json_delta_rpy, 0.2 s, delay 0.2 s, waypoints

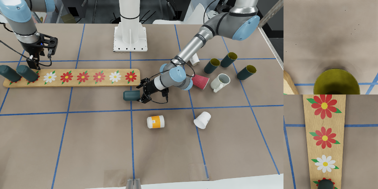R 390 -474 228, 0 -32 -95, 100 -1 0, 88. L 511 31 50, -1 -65 -76, 100 -1 0, 88. Camera 856 3 810, -41 7 -91, 6 100 5

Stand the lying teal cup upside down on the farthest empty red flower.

{"right": {"position": {"x": 0.2, "y": -0.1, "z": -0.7}, "rotation": {"roll": 0.1, "pitch": -0.1, "yaw": 0.0}}, "left": {"position": {"x": -28.1, "y": 86.7, "z": 73.8}, "rotation": {"roll": 10.3, "pitch": -5.4, "yaw": -6.3}}}
